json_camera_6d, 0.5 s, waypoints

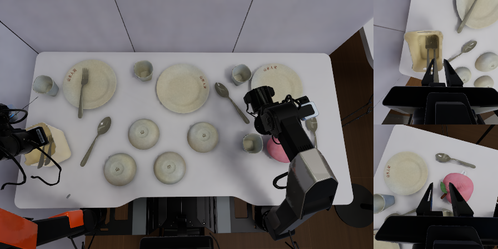R 330 -11 741, 66 -4 75, 30 93 -21, 34. L -441 45 691, -10 -4 99, 93 -37 8, 23. Camera 850, 2 -23 -97
{"right": {"position": [0.330, -0.011, 0.741], "rotation": [0.693, -0.360, -0.625, 0.297, 0.932, -0.207], "gripper": 0.034}, "left": {"position": [-0.441, 0.045, 0.691], "rotation": [-0.362, -0.929, -0.074, 0.926, -0.367, 0.083], "gripper": 0.023}}

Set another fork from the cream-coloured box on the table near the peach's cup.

{"right": {"position": [0.330, -0.010, 0.741], "rotation": [0.693, -0.359, -0.625, 0.297, 0.932, -0.206], "gripper": 0.034}, "left": {"position": [-0.455, 0.072, 0.676], "rotation": [-0.437, -0.899, 0.019, 0.895, -0.433, 0.111], "gripper": 0.024}}
